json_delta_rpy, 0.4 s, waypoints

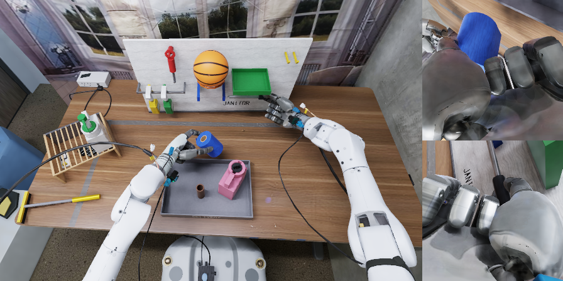R 769 -186 179, 45 87 18, -34 -1 94, 12, tips -51 -150 231, -54 -176 236, -27 -138 139, -6 -140 136, 14 -147 129. L 571 33 140, 17 -84 -51, 85 39 -36, 60, tips -67 121 239, -69 198 239, -27 136 142, -7 138 139, 12 145 130. Camera 152 3 853, 52 1 -85, 2 -100 -1

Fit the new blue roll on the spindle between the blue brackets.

{"right": {"position": {"x": -0.1, "y": 0.6, "z": 0.0}, "rotation": {"roll": -0.7, "pitch": -0.1, "yaw": 0.4}, "grip": 0.00, "thumb": {"thumb_x": -0.3, "thumb_y": 0.5, "thumb_z": 0.3}, "index": {"index_x": 0.0, "index_y": 0.1, "index_z": 0.0}}, "left": {"position": {"x": 51.7, "y": -1.5, "z": 20.9}, "rotation": {"roll": -25.6, "pitch": 12.1, "yaw": 6.7}, "grip": 0.18}}
